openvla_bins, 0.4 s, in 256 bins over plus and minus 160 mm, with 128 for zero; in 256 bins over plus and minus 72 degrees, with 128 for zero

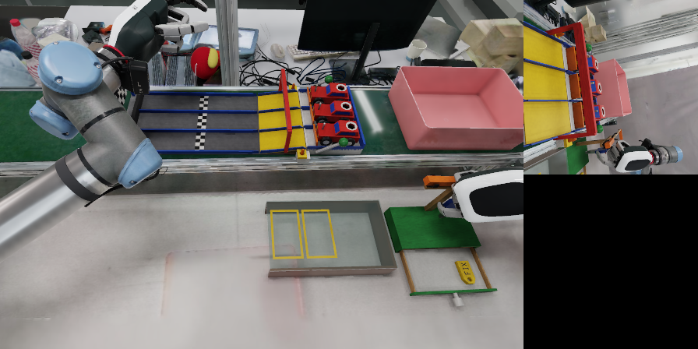R 524 69 748, 26 23 94, -96 20 22, 78, tips -18 93 201, -14 184 200, -17 126 121, -38 126 106, -58 118 91. L -131 -346 625, 99 -15 -2, -12 -85 52, 53, tips 6 102 197, 2 169 198, 8 123 121, 30 123 107, 51 116 93. Camera 823, 5 -52 -85

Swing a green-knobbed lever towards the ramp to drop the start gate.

129 133 115 128 128 128 230 128 128 128 128 128 128 128 128 128 128 128 128 128 128 128 128 128 128 128 128 128 155 128 128 128 128 128 128 128 128 128 128 128 128 128 128 128
